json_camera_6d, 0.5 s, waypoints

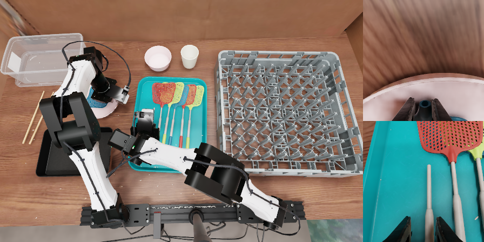R -128 12 796, 5 -47 88, 100 7 -2, 20. L -300 -94 857, 1 35 94, -29 90 -33, 17. Camera 793, -1 -33 -94
{"right": {"position": [-0.128, 0.012, 0.796], "rotation": [0.048, -0.878, -0.476, 0.997, 0.068, -0.023], "gripper": 0.020}, "left": {"position": [-0.300, -0.094, 0.857], "rotation": [0.956, 0.274, -0.107, -0.294, 0.896, -0.332], "gripper": 0.017}}

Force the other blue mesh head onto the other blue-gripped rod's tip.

{"right": {"position": [-0.120, 0.026, 0.826], "rotation": [0.036, -0.885, -0.463, 0.996, 0.067, -0.051], "gripper": 0.019}, "left": {"position": [-0.301, -0.092, 0.858], "rotation": [0.958, 0.266, -0.105, -0.286, 0.897, -0.337], "gripper": 0.000}}
